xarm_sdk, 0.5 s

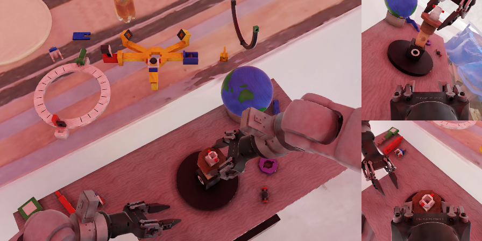R 432 19 42, 0 54 -84, 100 -1 -1, 64. L 314 90 -46, 43 -76 -49, -61 -64 47, 53. Camera 99 29 882, 45 8 -89, 18 -98 0
right.set_servo_cartesian([431.7, 18.8, 42.3, -179.6, -32.8, 89.0])
right.set_gripper_position(534)
left.set_servo_cartesian([314.5, 90.4, -46.3, 136.8, -47.2, -8.6])
left.set_gripper_position(442)

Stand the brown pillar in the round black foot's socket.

right.set_servo_cartesian([431.8, 20.2, 37.1, -179.8, -32.9, 89.3])
right.set_gripper_position(193)
left.set_servo_cartesian([314.5, 90.6, -46.5, 136.7, -47.2, -8.6])
left.set_gripper_position(446)
